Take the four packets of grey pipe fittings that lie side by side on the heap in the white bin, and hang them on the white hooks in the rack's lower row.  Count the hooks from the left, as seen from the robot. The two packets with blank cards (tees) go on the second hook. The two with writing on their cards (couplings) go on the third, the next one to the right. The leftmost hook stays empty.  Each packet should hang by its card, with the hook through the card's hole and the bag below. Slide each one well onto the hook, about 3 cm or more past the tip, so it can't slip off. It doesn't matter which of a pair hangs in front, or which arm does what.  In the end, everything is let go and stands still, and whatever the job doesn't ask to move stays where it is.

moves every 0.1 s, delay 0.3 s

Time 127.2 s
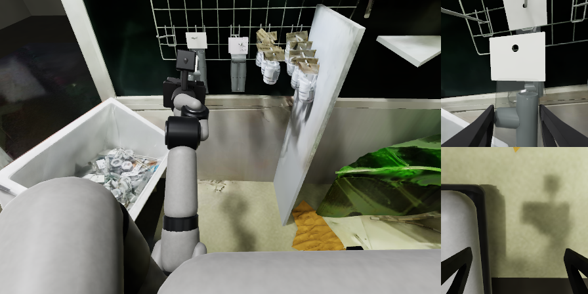C545 R592687286508599514600491502089e580600211 L476575394493511599598518505044e479607270

hold
hold
hold
L502500503
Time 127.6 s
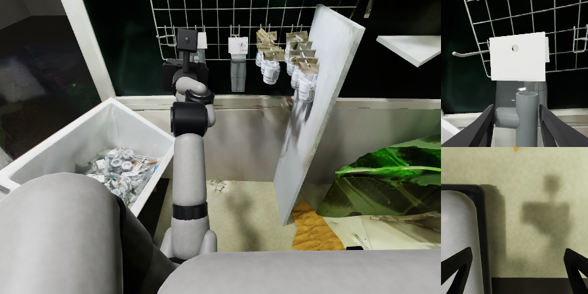C545 R592687286508599514600491502089e580600211 L476565395490504599598517509044e483605274

L503501506
L502501505
L501500505
L501499506
L501498505
L500499504
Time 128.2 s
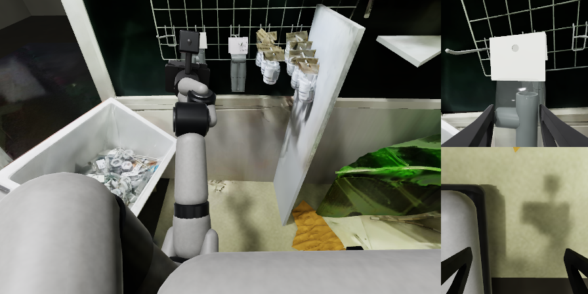C545 R592687286508599514600491502089e580600211 L477566396490505599598517509044e484605275

L499499504
L499500504
L498500504
L499499503
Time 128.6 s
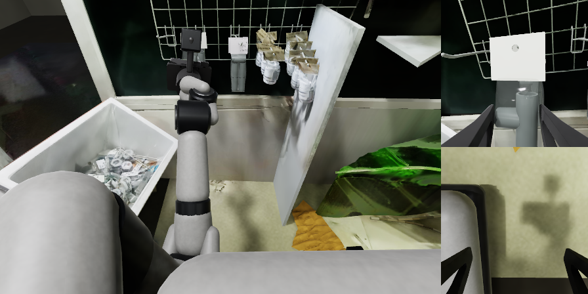C545 R592687286508599514600491502089e580600211 L478566398490504599598517509044e484604276

L498499502
L498499502
L498499501
L498498501
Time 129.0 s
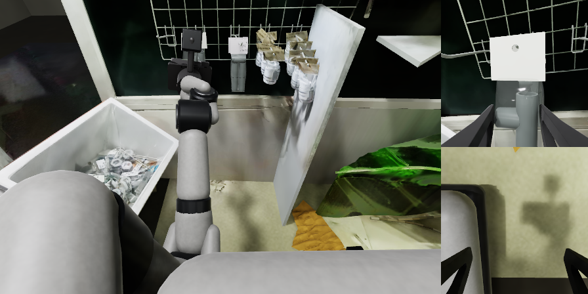C545 R592687286508599514600491502089e580600211 L478566399490504599598518509044e484604276

L499498501
hold
hold
hold
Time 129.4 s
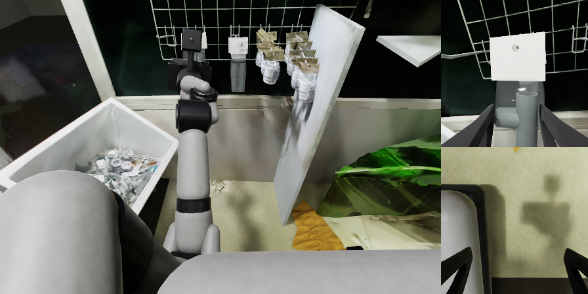C545 R592687286508599514600491502089e580600211 L478566399490504599598518509044e484604277

hold
L500501502
L500502503
L500501504
L501500504
L501500503
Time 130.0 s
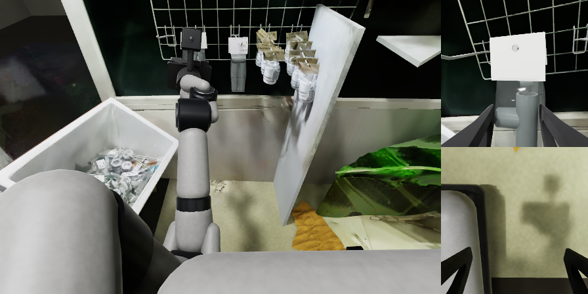C545 R592687286508599514600491502089e580600211 L478566399490504599598518509044e484604277

L501500503
L500501504
L501500504
L501500503
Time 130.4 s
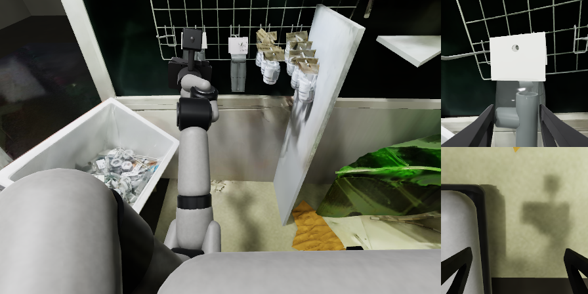C545 R592687286508599514600491502089e580600211 L478567401490504599598518509044e485603278

L501500503
L501500502
L501500502
L502500502
